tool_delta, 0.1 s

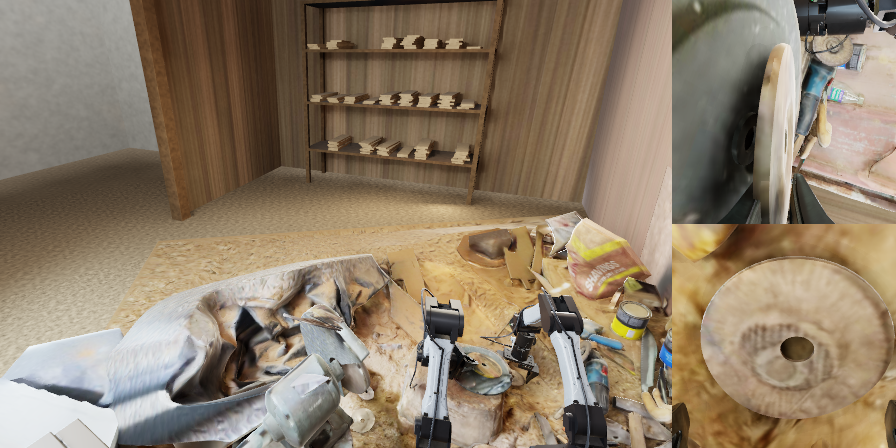R 674 1120 1067, -11 99 -8, 92 7 -39, 97. L 458 949 952, 92 35 19, 34 -94 9, 14. Camera 998, 0 41 91, 100 0 0

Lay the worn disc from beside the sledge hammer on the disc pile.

R521501486492530517501 L500488499499500501512
